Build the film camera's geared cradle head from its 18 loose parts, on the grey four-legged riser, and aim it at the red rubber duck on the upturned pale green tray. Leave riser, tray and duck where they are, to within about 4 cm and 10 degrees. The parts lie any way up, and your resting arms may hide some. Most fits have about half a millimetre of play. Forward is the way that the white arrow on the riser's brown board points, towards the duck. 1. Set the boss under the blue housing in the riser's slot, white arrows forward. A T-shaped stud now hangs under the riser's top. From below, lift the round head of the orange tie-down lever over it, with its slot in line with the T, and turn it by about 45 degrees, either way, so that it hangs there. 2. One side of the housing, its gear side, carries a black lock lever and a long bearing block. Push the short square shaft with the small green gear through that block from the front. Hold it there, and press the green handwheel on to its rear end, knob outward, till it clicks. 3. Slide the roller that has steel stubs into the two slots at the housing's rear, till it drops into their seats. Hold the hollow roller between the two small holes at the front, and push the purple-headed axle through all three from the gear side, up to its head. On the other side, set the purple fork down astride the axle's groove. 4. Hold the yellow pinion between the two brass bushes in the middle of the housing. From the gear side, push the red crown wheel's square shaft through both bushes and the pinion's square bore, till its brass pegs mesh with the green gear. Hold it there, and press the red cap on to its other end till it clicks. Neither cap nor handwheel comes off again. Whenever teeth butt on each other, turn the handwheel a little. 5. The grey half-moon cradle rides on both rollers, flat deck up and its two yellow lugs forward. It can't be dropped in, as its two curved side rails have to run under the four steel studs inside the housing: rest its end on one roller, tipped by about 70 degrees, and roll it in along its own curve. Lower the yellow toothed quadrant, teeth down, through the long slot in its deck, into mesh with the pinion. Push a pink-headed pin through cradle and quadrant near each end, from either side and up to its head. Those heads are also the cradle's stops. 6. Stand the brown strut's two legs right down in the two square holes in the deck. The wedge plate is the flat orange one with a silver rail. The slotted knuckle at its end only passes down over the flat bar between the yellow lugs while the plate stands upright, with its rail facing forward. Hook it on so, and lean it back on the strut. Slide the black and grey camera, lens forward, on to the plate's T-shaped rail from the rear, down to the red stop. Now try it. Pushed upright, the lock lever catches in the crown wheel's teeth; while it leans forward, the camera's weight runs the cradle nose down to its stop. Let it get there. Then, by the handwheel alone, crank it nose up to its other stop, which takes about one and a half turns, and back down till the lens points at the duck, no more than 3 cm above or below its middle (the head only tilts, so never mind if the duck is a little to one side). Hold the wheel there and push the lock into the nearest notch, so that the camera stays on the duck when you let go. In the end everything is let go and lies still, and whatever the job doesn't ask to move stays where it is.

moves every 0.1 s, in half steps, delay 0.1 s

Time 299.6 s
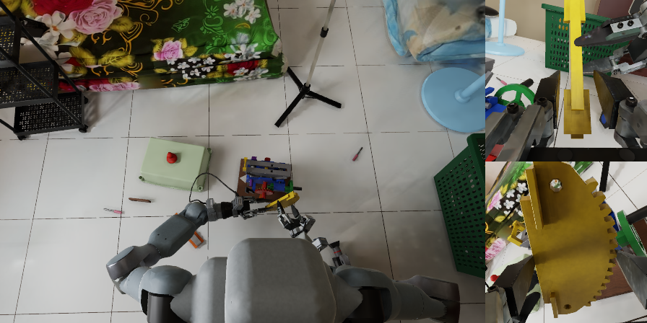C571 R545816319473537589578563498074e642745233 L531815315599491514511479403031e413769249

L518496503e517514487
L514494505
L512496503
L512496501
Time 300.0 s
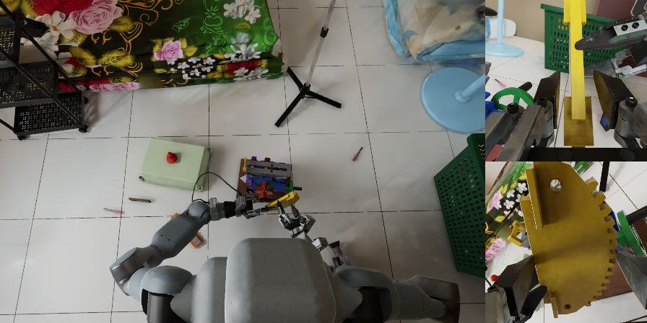C571 R545816319473537589578563498074e642745233 L534815316599491513511479403031e416771248

L510496501500500500470
L506498500500500500470e507506492
L504498498500500500482e507506492
L502496500500500498490
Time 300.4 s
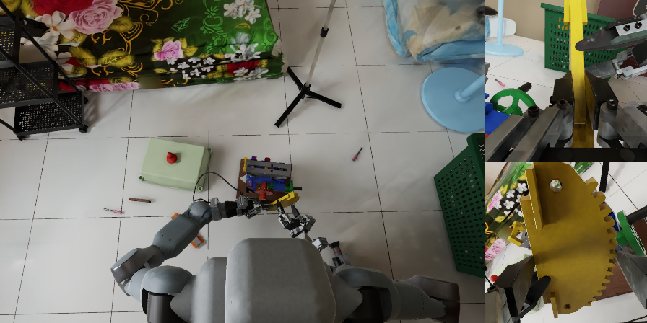C571 R545816319473536589578563498074e642745233 L535815316599492513511479403011e417771248

L502496500500500498490
L504498500500500500490
L504498500
L504498500
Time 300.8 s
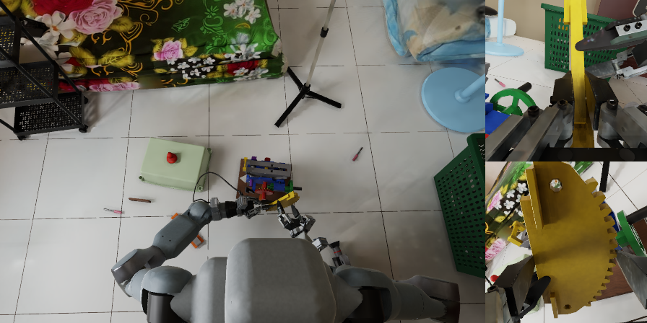C571 R545816319473536589578563498074e642745233 L535815316599492513511479403011e417771247

L502498498
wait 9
R500502500500500500514
R500502500500500500513
R502500500500500500510
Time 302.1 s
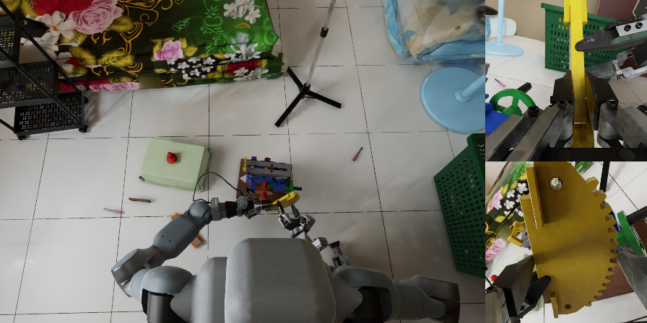C571 R545816319473536589578563498079e642745233 L535814315599492513511479403011e417771247

R504500500
R504502500
R504502500
R504502502
R504502502
R504502502
R504502502
R504502502
R504502502
R504500502
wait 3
R504498496
R504496494
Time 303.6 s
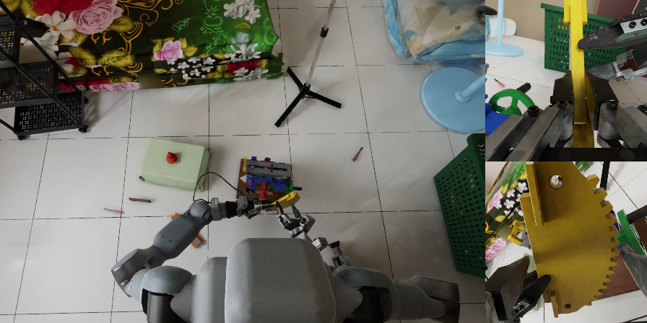C571 R545816319473536589578563498085e642745232 L535814315599492513511479403011e417771247

R505494482
R506490474e502490454
R509488463e503482440
R514484455 Le509506491
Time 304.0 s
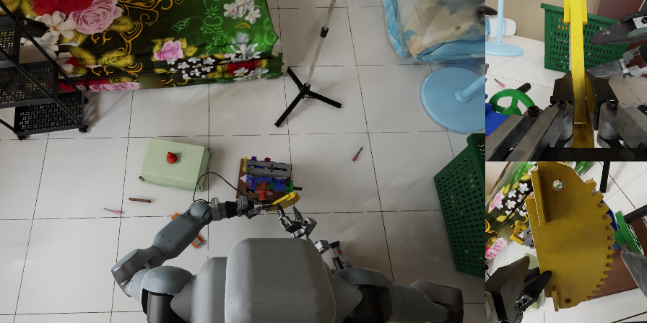C571 R546814314473536589578563498085e644742229 L535814315599492513511479403011e417772247

R519456461500500500515 L496500506e511508489
R526432474500500498515 L491502509
R528404506503504490511e522444474 L483506517500498500490
R530388530503508482500e516454475 L479506518498496500490
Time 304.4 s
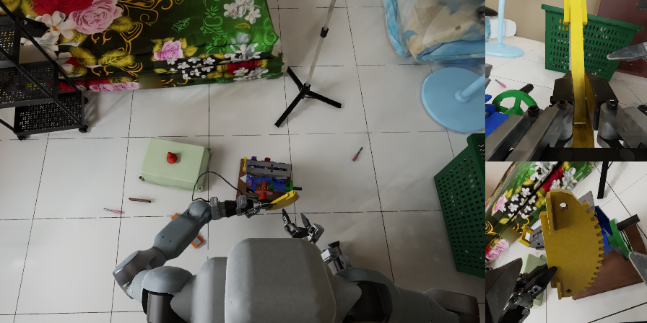C571 R551804310475537590580560498098e647735225 L534814317599491513511479403011e418772246

R530384554506510474500 L476506524
R527390568508510469500 L474506522
R515408591512508469500 L474506526500494500490
R506426609512504471500e463580511 L474504528500492498490e507506490
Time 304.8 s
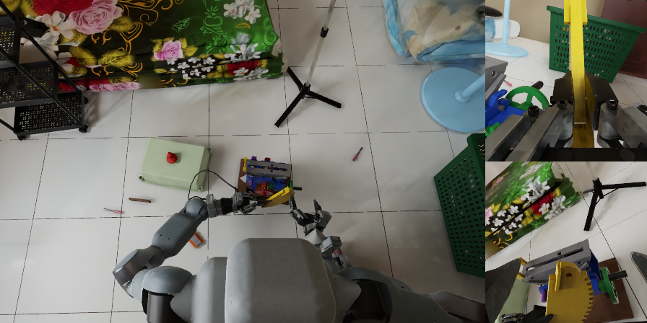C571 R558785321489538592591541494100e647733223 L530815321598490516513478403011e418772247

R486486607511492491500e472558520 L474504524498492498490e507506487
R466536596509482511500 L476504524496490500490
R469576562503484512500 L476502522496490498490
R469580534501488512500 L476500522496488498490
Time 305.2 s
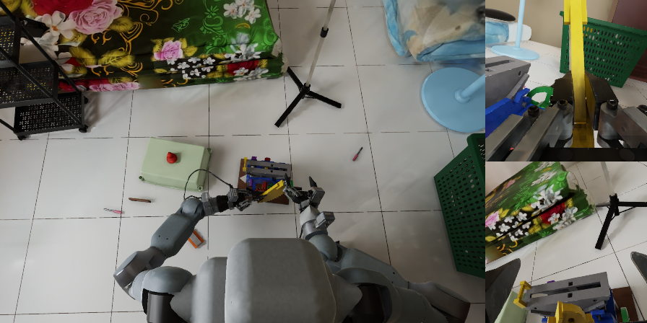C571 R551786342481532593591540505100e642745227 L525815326597489523520476405011e419773245

R475566510499492508500 L476500522496488498490
R486546503 L476498520496488498490
R486532501500496502500 L476496524496484498490e504504472
R484530499 L478494522496484498490e505504466
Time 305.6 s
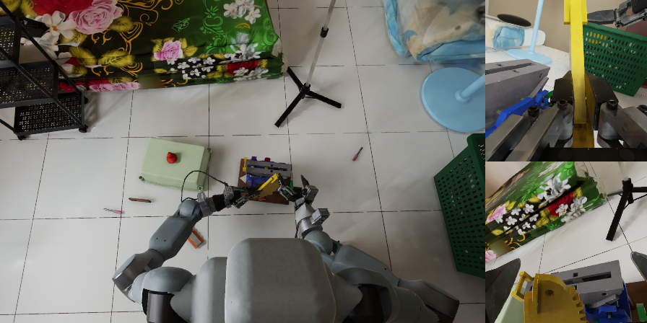C571 R547796343476531592589544508100e639749227 L521815331594488531527473407011e419773243

R486530499500498502500 L482490521494484498490
R482530499500496504500 L482488523494482498490
R486530499 L480484523494482498490
R488532497e481520488 L480484521492480497490
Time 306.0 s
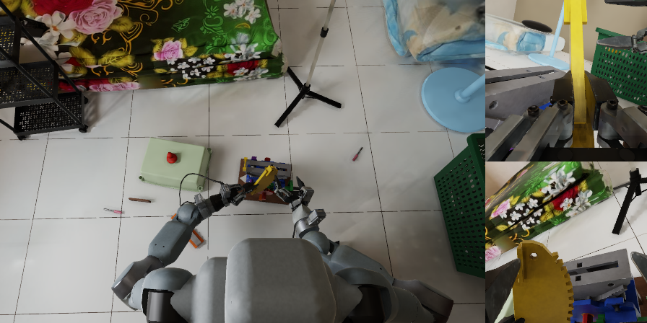C571 R544802343473530591588546510100e636752227 L517813336589487544538469413011e419773236

R484530495e479522488 L475470534488470497490e496494450
R485534493498500502500 L472460544484462499490e497492438
R485532493 L478428552481466511490
R485532493 L486404557478474522490
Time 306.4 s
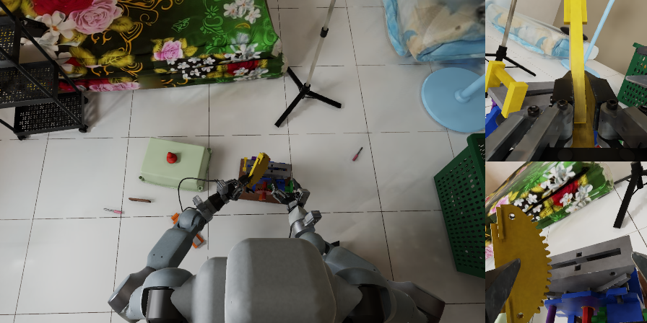C571 R542807342473530591588547510100e633756226 L511808345576495565558460429011e417771229

R487528493500498500500 L502390548491506537490
R486524495 L522400530500536548490
R490518497 L516426529510546553490
R492512497 L523444518514552549490
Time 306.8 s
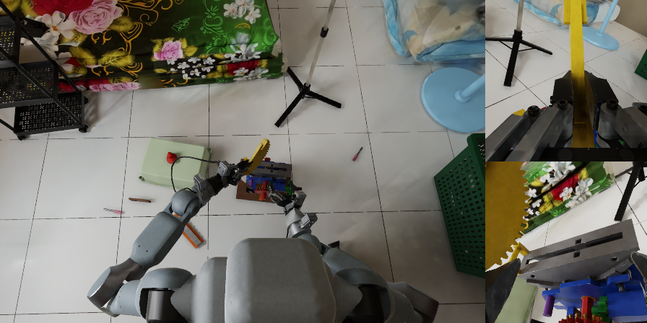C571 R539812341472531591588547511100e630759225 L512793353578523558562473426011e405763237

R496506498 L521472510516552549490
L517482513518550548490
L517496507519552546490
L519504508521552546490
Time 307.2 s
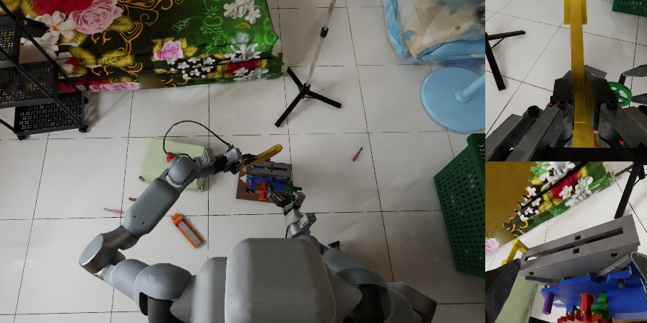C571 R539814341472531591588547511100e629759225 L517788354582551526528503404011e401753264

L528530500521550546490
L535552493523550544490
L529570490514532527490
L519576493505514510490
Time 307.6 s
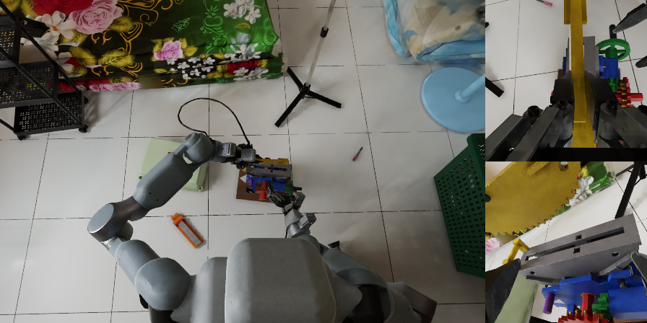C571 R539814341472531591588547511100e629759225 L522795353572569510495520402011e406748281

L502562494
L498538496
L498514502
L498508502
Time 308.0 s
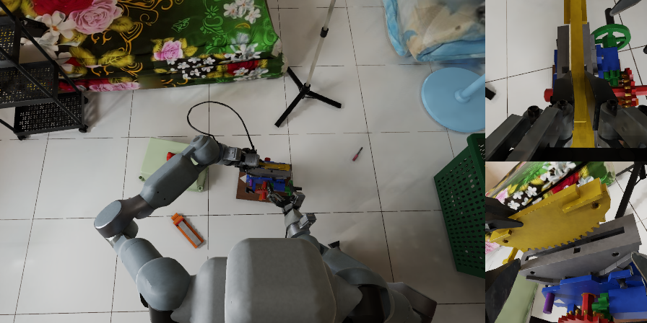C571 R538814341472531591588547511100e629760225 L524805352570571508491521403011e409749283

L498504500
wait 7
L498506502
L496510504500500498490
L496512504
L498510504
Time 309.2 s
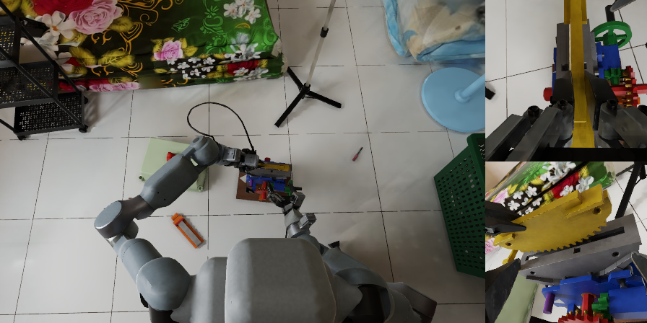C571 R538814341472531591588547511100e629760225 L523807352571570508491521403011e409749283

L500502502
L500502500
L500502496
L498502494
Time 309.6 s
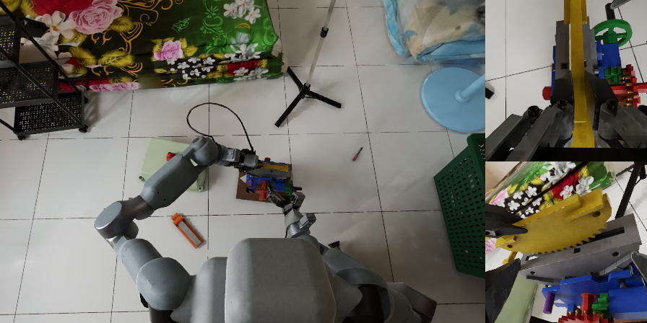C571 R538814341472531591588547511100e629760225 L523807352571570508491521403011e409750282

L498500494
L498502494
L500504500492500501490
L500504504486500501490
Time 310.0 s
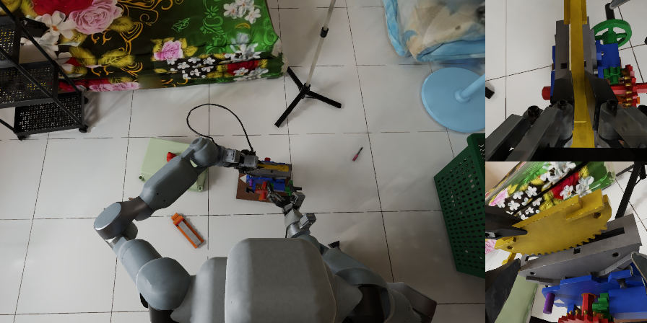C571 R538814341472531591588547511100e629760225 L523807352571570508491521403011e409750282

L501506510484500501490
L501508510482500503490
L501508510482500503490
L501508510482500503490
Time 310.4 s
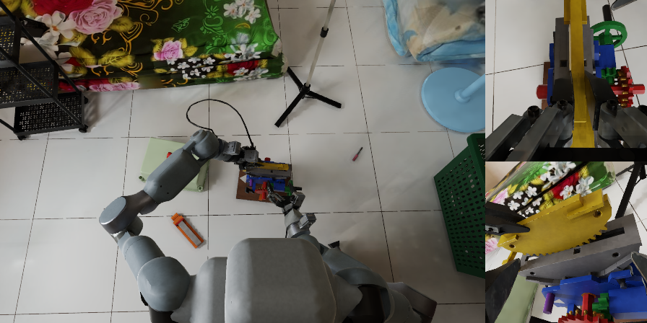C571 R538814341472531591588547511100e629760225 L523807354570571501491510401011e412749287

L501508512482500503490
L501504508488500501490
hold
hold
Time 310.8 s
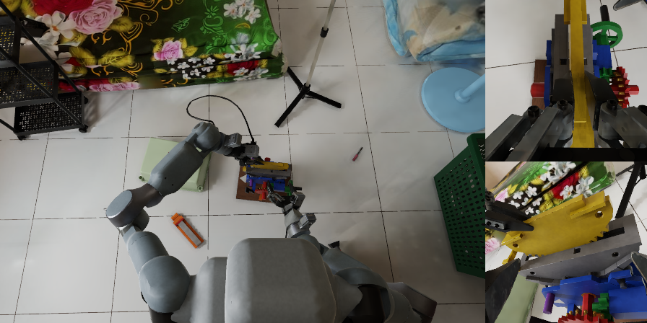C571 R538814341472531591588547511100e629760225 L523809356569572494491500400011e416749291

hold
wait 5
L500510500
L500522500
L500530500
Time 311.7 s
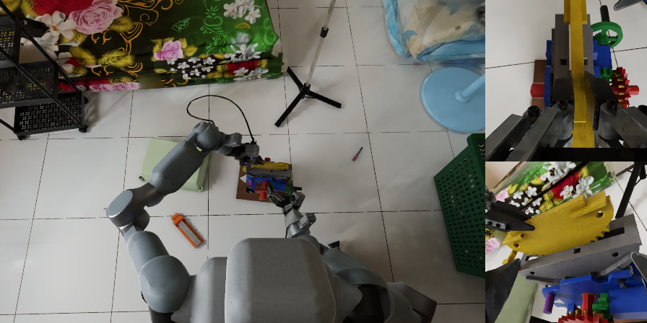C571 R538814341472531591588547511100e629760225 L523809356569572493491500400011e417749291

L498534498
L498532498
L498530498
L498520498
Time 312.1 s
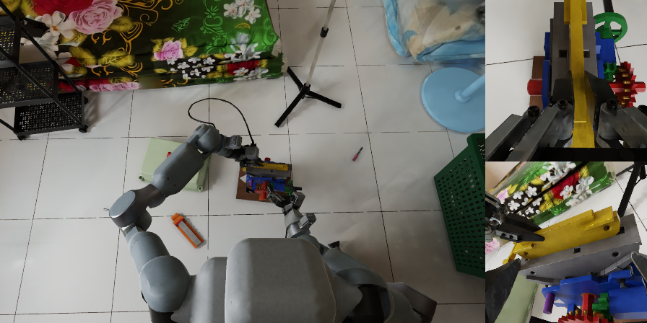C571 R538814341472531591588547511100e629760225 L523816356569572493491500400011e418751291

L500518498
L500518500
L500520498
L498514500
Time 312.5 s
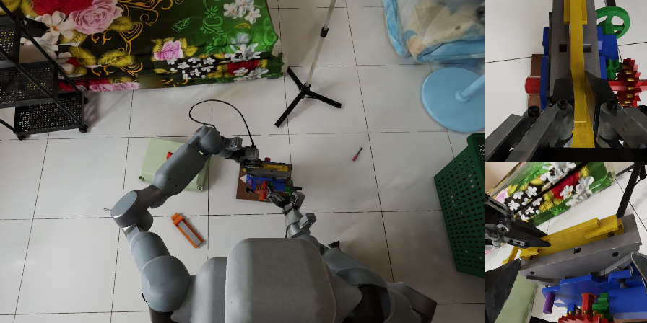C571 R538814341472531591588547511100e629760225 L523818356569572493491500400011e419752291

L498514498
L500514498
L500514498
L500512498
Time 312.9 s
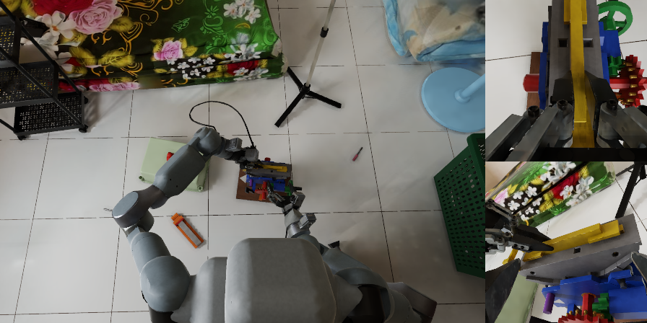C571 R538814341472531591588547511100e629760225 L523820356569572493491500400011e419752290

L498508500
L498506498
L500504498
L500504498
L500504498
L500504498
L500504498
L498504498
L498504498
L498504500
L498504500
L498504498
L498504498
L498504498500500500514
L498504498
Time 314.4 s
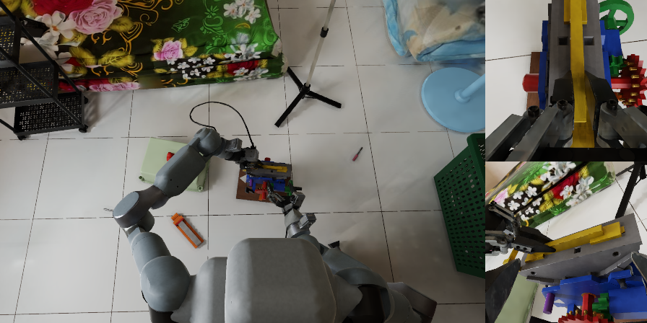C571 R538814341472531591588547511100e629760225 L524821356570571494491500400012e420753290

hold
L498500502500500500494
L498500502500500500492
L498500500500500500494
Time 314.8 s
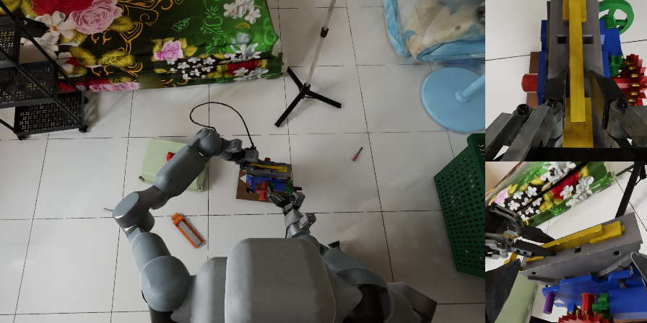C571 R538814341472531591588547511100e629760225 L524821355570571493491500400019e420753290

hold
hold
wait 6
L496498502
L494494502
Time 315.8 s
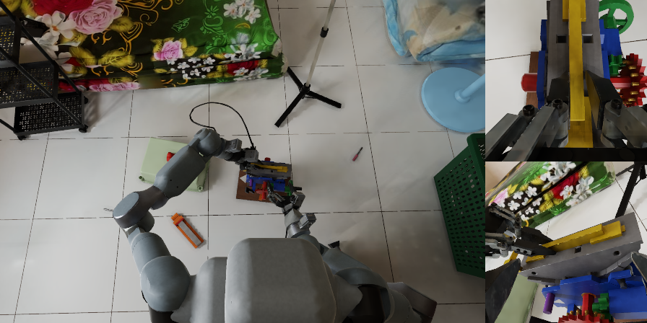C571 R538814341472531591588547511100e629760225 L523821355570571493491500400016e419753290

L488486503
L484478505
L473468506
L467462507
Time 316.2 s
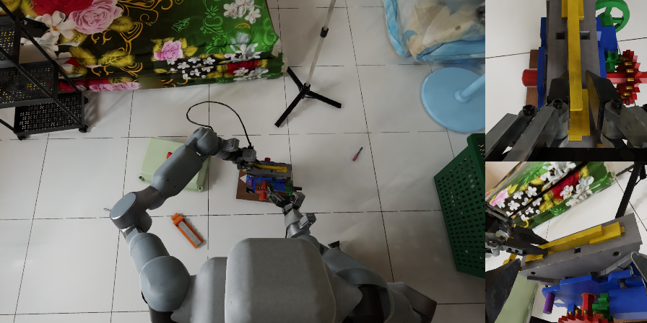C571 R538814341472531591588547511100e629760225 L520819355570571493491499400016e417751289

L446454504503490492540
L428448498503482484540
L403478480504464474540
L398502470507450464523
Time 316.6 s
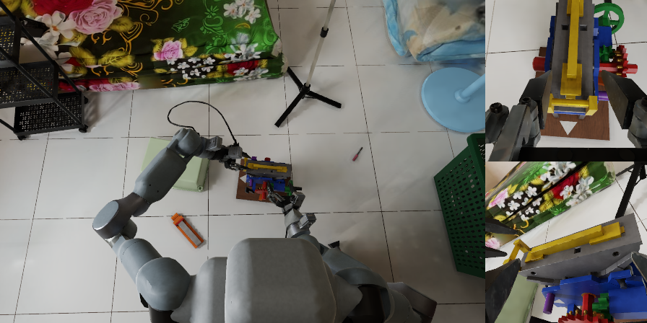C571 R538814341472531591588547511100e629760225 L508810356576565503502502400051e406748278

L383530453501444464511
L383530453499440464500
L379536454496436470500
L379540452492434473500
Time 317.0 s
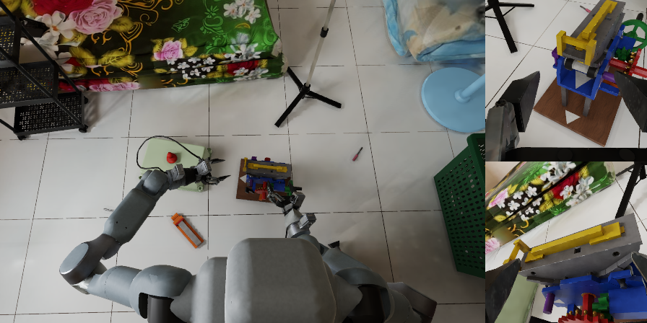C571 R538814341472531591588547511100e629760225 L484813350582542540544499410067e391745247

L383540453490432475500e482468390
L385544453488432477500e494476403
L385542453486432479500
L385542455483432483500
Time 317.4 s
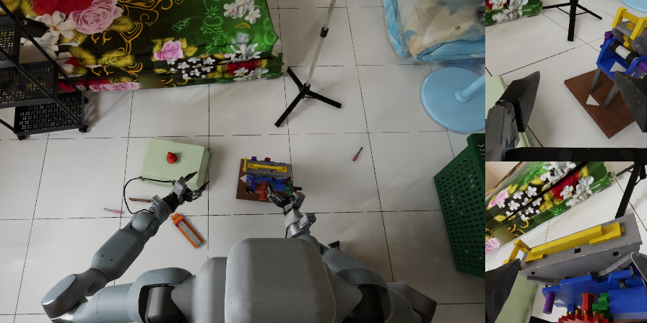C571 R538814341472531591588547511100e629760225 L456821342554532578584480450067e386738225

L387542457479432484500
L391540459477434484500
L393538460477434486500e519500441
L393538462475434488500e525510442
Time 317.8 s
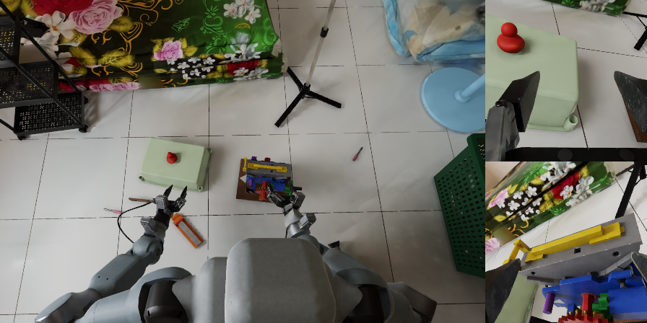C571 R538814341472531591588547511100e629760225 L435828335520540589595468494067e387734215

L393538462471434488500
L392536466471434488500
L394536468469436490500
L392540468465438489500
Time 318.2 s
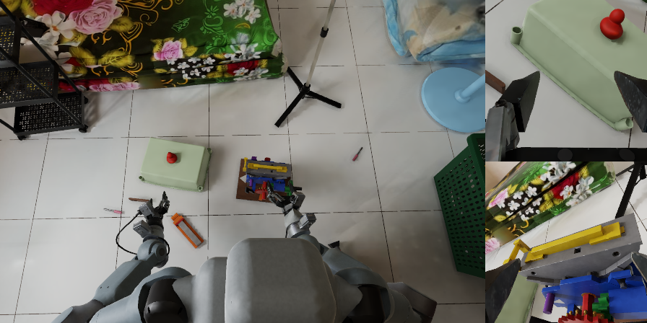C571 R538814341472531591588547511100e629760225 L411837327481560578581466547067e391737208

L392536476465440491500
L389536477465440491500e526558522
L387544477463442491500e529566538
L383548477463442491500
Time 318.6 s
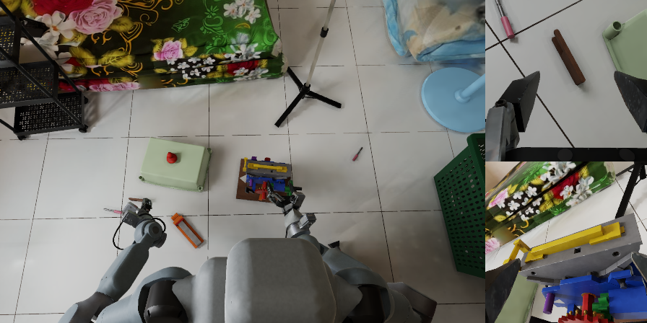C571 R538814341472531591588547511100e629760225 L389847319458580542549481585067e395745211

L397548484469452492500
L415552489473462492500
L444552494484478497500
L468546502496492500500
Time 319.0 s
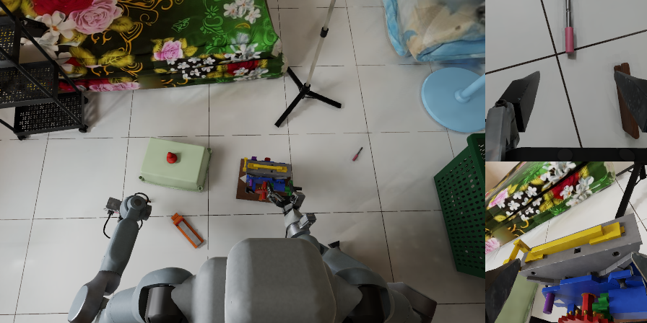C571 R538814341472531591588547511100e629760225 L370857316455589510520499598067e399755223

L492532497
L498512498
hold
hold
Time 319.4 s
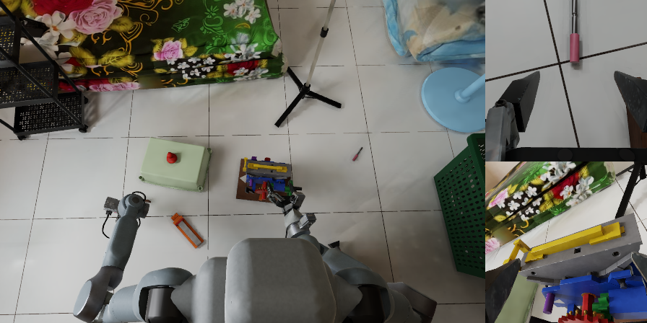C571 R538814341472531591588547511100e629760225 L367862316455589508518500598067e400758227

hold
hold
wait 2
L488516503500500500463
L474534504500500500463
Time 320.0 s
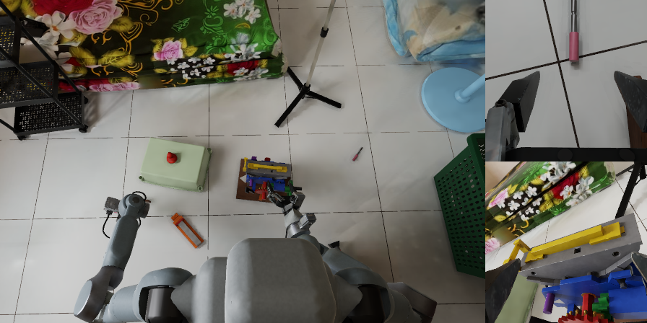C571 R538814341472531591588547511100e629760225 L367863317455589509519500598057e401758228

L468542502498500500474
L470538500498500500491
L476528500
L482524499
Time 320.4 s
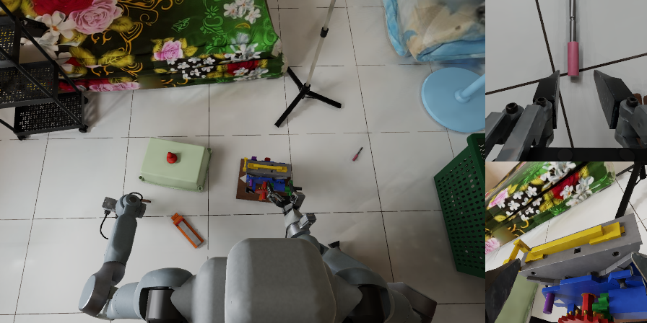C571 R538814341472531591588547511100e629760225 L362870317455589509519500598031e402760231

L486520501
L490518501
L492512499
L494512500
